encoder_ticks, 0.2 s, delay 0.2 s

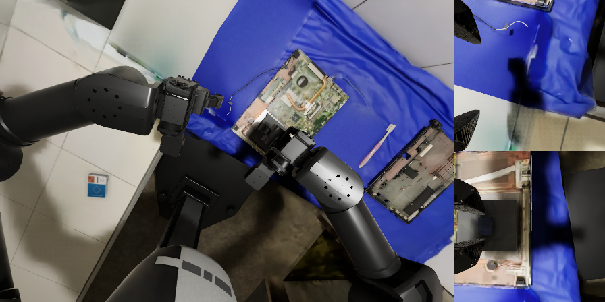R joints -70 -21 95 -79 27 -20 72, 414 -27 45, -1 0 -100, 12 99 0, 36. L joints -39 54 -53 -104 -47 -33 -78, 414 232 87, 17 4 -98, -22 98 0, 92. Camera 433 153 709, -21 -14 -97, 54 -84 0
1252,1810,3128,1149,2357,1821,2872,36,1606,2665,1446,859,1512,1674,1155,92

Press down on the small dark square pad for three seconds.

1250,1807,3126,1146,2355,1822,2873,32,1606,2665,1446,859,1512,1674,1155,92
